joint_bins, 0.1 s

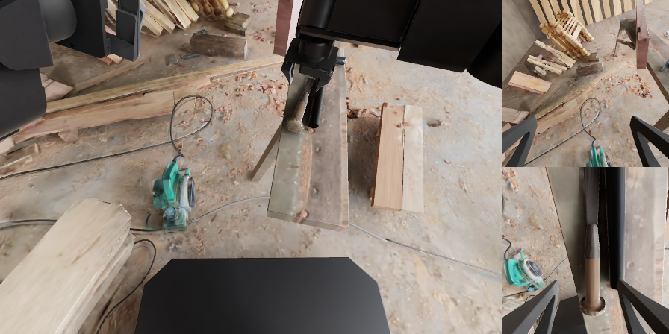R joints -79 15 93 -69 -116 -73 47, 674 -110 93, 15 -5 -99, -36 -93 -1, 64. L joints 51 -49 -51 138 16 45 -82, 534 213 340, 95 -4 -32, -14 -94 -30, 99. Torso joints 260. Base. Camera 216 27 472, 50 0 -87, -1 -100 0

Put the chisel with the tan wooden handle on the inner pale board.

130 128 128 129 128 129 128 98 128 128 128 128 128 128 128 253 128 128 128 128
